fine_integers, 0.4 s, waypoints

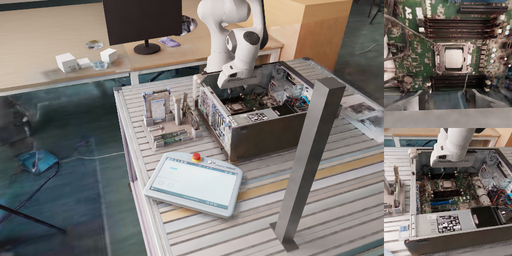R 253 153 94, -19 -17 -97, 64 -77 1, 54. Camera 1487 402 812, -74 -28 -60, -36 93 0
25273,15344,9428,28416,10341,-3592,5396

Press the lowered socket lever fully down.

24979,16155,5991,28637,10297,-3588,4377
